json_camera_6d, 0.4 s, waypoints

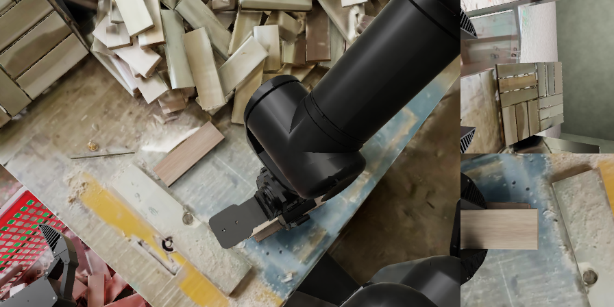R 82 91 766, -1 26 97, -53 -82 22, 47. L -325 124 639, -53 -72 45, 83 -54 13, 94. Camera 825, 0 -25 -97
{"right": {"position": [0.082, 0.091, 0.766], "rotation": [-0.847, 0.511, -0.147, -0.532, -0.819, 0.217], "gripper": 0.047}, "left": {"position": [-0.325, 0.124, 0.639], "rotation": [-0.143, -0.444, -0.885, 0.834, -0.536, 0.134], "gripper": 0.094}}

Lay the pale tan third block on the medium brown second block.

{"right": {"position": [0.105, 0.095, 0.764], "rotation": [-0.869, 0.479, -0.121, -0.494, -0.843, 0.212], "gripper": 0.003}, "left": {"position": [-0.325, 0.124, 0.639], "rotation": [-0.143, -0.444, -0.885, 0.834, -0.536, 0.134], "gripper": 0.094}}
